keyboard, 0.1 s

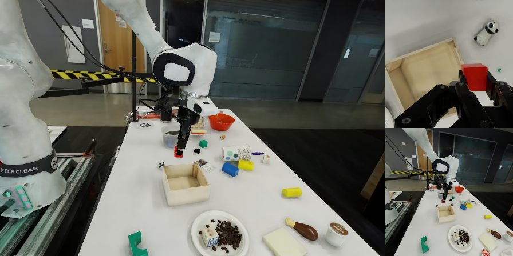R -14 341 572, -15 99 2, 4 -1 100, 28. Camera 463, 4 40 91, 100 -9 0

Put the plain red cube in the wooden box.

> d1 f1 s10 q2 x28
